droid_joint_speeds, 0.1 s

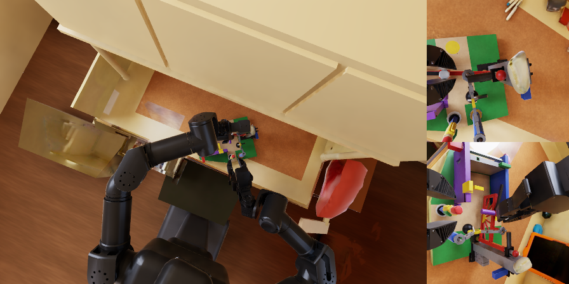R joints -69 -49 64 -123 -115 47 -54, 470 -40 167, 59 39 -70, 55 -83 0, 32. L joints -106 16 -102 -68 72 62 -31, 587 24 146, 17 -31 -94, -90 -43 -3, 13. Camera 413 46 1126, 11 4 -99, 38 -93 0

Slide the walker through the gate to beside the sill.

[0.00, 0.00, 0.00, 0.00, 0.00, 0.00, 0.00, 0.66, -0.04, -0.04, -0.18, 0.09, -0.30, -0.25, -0.52, 1.00]
